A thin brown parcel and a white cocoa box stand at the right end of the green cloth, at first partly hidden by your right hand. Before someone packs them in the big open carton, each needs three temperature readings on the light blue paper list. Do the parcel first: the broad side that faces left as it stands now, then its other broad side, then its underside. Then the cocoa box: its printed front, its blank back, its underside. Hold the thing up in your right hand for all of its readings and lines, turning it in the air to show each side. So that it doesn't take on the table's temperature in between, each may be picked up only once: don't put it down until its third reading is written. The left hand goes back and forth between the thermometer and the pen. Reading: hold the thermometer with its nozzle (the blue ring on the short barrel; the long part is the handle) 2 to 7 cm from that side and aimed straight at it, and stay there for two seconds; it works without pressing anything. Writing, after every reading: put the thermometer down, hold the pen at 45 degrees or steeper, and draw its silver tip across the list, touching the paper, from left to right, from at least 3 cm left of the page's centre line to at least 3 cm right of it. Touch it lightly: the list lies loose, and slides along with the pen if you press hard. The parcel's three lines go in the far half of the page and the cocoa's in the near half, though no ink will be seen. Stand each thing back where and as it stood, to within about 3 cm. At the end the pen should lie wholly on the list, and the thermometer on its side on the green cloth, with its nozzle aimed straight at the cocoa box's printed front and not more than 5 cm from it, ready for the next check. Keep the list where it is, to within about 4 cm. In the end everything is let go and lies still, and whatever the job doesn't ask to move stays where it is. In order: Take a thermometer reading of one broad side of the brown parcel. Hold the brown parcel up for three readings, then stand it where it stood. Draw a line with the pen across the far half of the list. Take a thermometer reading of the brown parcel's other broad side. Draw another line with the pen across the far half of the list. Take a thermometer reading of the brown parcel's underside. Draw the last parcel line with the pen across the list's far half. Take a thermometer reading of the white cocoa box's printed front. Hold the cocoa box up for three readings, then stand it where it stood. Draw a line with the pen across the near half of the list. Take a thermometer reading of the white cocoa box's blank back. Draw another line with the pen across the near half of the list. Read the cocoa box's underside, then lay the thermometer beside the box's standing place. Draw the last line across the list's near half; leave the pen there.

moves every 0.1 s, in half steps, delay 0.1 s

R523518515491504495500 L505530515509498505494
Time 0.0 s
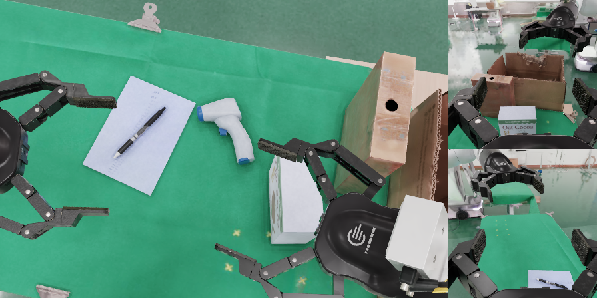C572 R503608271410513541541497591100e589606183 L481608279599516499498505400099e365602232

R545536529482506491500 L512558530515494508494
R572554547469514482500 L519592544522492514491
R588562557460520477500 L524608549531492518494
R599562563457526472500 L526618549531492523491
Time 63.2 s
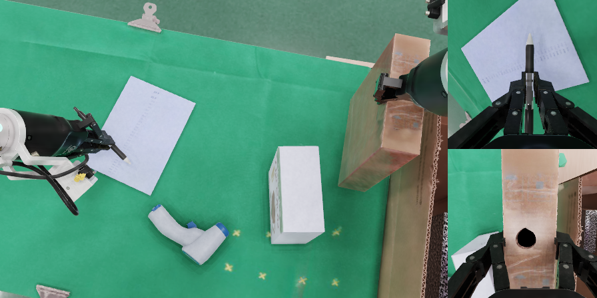C572 R566660316506596527598500478048e560550235 L449712321534590527420542458010e384603250

R507498505 L518480611555572540491
R507498505 L516492597552568544491
R506498504 L515500586550564547491
R506498504 L510516548533546535491
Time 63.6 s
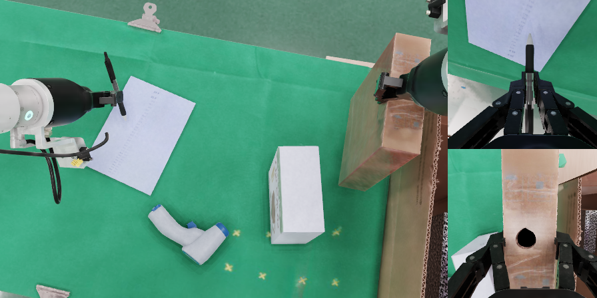C572 R566660316506596527598500478048e560550235 L452709342526585547404518520010e392603254

R508498503 L507520523519526520491
R509496505 L499516507509510509491
R509496505 L498506501
R509496505
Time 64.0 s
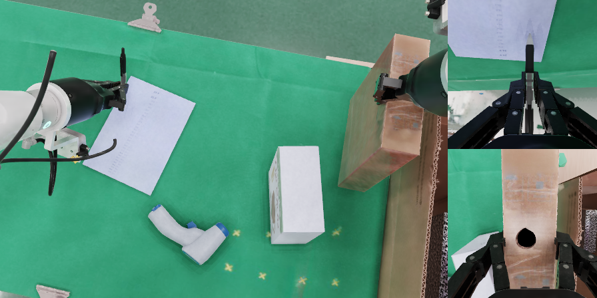C572 R566660316506596527598500478048e560550235 L453712347523582553408502538010e396605254

R507498505
R507498505
R507498505
R506498504
R506498504
R507498505
R509496505
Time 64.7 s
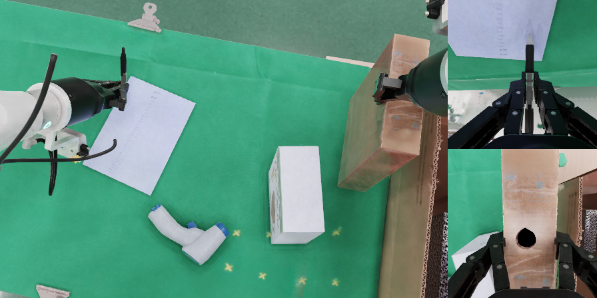C572 R566660316506596527598500478048e560550235 L453712347523582553408502538010e396605254

R506498504
R506498504
R509496505
R509496505
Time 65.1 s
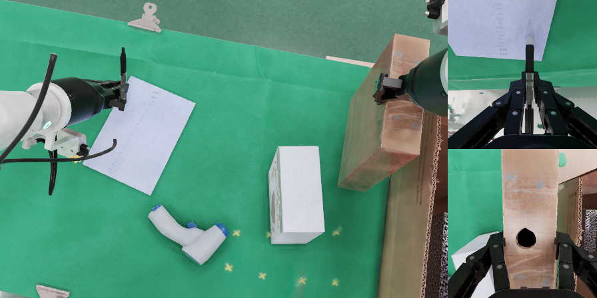C572 R566660316506596527598500478048e560550235 L453711347523581553408502538010e396605254

R509496505 L500506496
R507496505 L500514491
R507496505 L500516491
R507498505 L501514497
R507498505 L504512500
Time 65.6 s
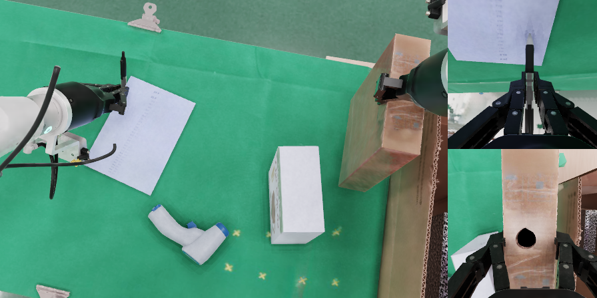C572 R566660316506596527598500478048e560550235 L453713346523581553407502538010e395606254

R504498505 L508516494
R504498503 L512512492
R504500503 L512506492
R504500503 L522506485
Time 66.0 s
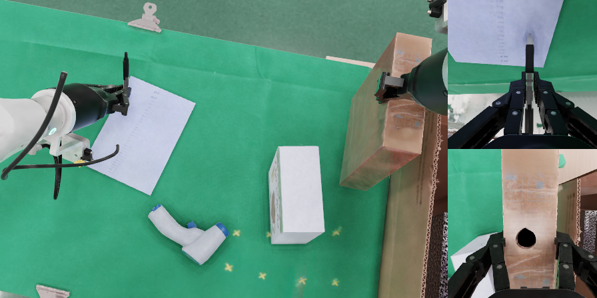C572 R566660316506596527598499478048e560550235 L454715346523581554407501538010e397608253

R504500503 L531506481
R504500503 L539506479
R504498503 L540508478
L542508477
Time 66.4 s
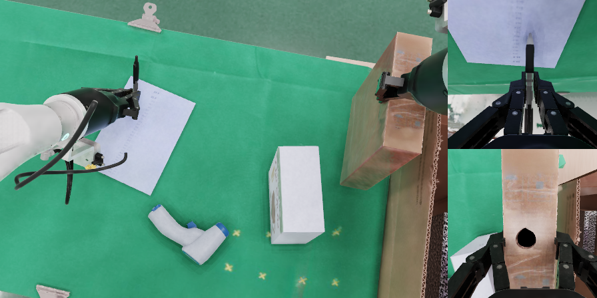C572 R567660316507596527598499478048e560550235 L460715344523581554407501537010e399609253

L543508475
L542508473
Re504510500 L542508473
Re506510499 L541508475
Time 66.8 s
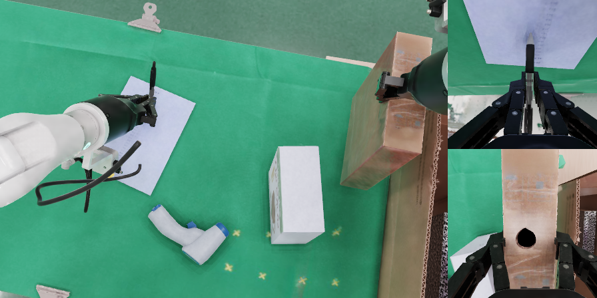C572 R567660316507596527598499479048e560550235 L467715341523581554407501538010e403611253

R504504498 L538508477
R505504496 L532506478
L526506481
L515486486494496496490
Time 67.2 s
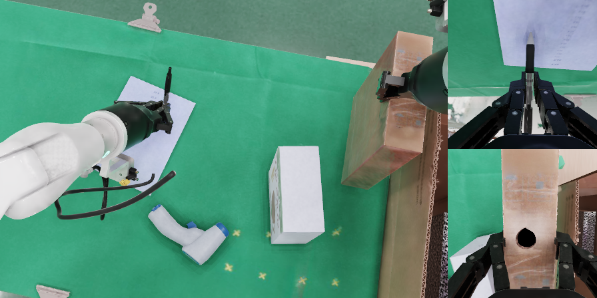C572 R567660316507596527598499478048e561551235 L474715338523581554407501538010e407612253

L505466488490490494490
R500518500 L482466473474464475490
R500536500 L464484449458440460490
R501560497 L443504428449430460490
